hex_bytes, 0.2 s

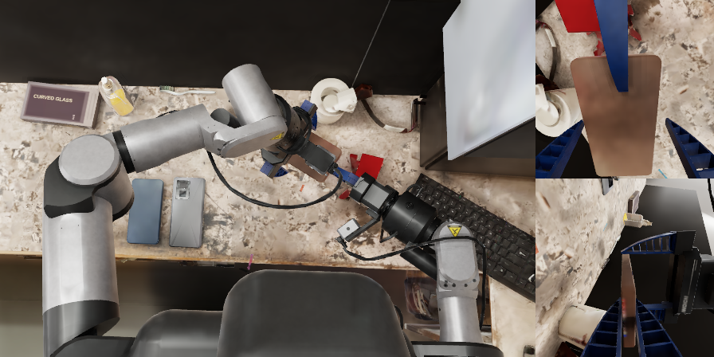R 117 1021 228, -79 24 57, -30 -95 -1, 14. L 62 1032 265, 30 95 0, -54 17 -82, 101. Camera 1164, 0 98 19, 100 0 0

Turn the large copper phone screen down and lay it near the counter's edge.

800800800800800800FFF7F47F7802800800800002
